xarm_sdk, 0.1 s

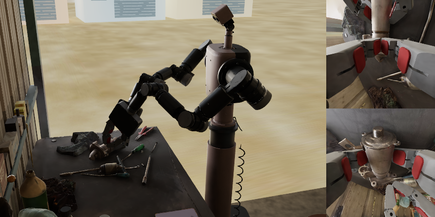R 609 11 23, 44 32 -84, -77 62 -16, 36. L 618 88 80, 48 -35 -80, -65 46 -60, 11. Base. Camera 447 1693 856, -7 -94 -34, -100 7 0
right.set_servo_cartesian([609.0, 11.2, 22.7, -169.2, 31.5, -123.5])
right.set_gripper_position(289)
left.set_servo_cartesian([617.9, 88.1, 79.9, -143.3, -0.4, -125.7])
left.set_gripper_position(88)
base.move(0.0, 0.0, 0.0)

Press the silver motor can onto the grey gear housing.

right.set_servo_cartesian([608.9, 11.1, 22.6, -169.2, 31.4, -123.5])
right.set_gripper_position(17)
left.set_servo_cartesian([627.5, 106.2, 84.2, -143.1, 0.0, -125.4])
left.set_gripper_position(86)
